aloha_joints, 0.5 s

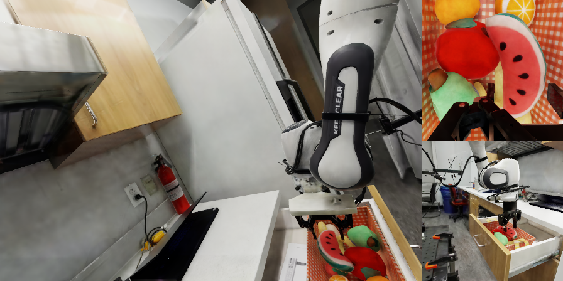R joints 3 18 -5 -140 4 165 76, 514 -27 -59, 11 -1 -99, 98 15 10, 61. Camera 361 455 378, 63 -77 -8, -72 -54 -44
[0.056, 0.322, -0.093, -2.437, 0.075, 2.876, 1.328, 0.72]

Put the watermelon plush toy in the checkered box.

[0.050, 0.433, -0.085, -2.400, 0.079, 2.967, 1.323, 0.72]
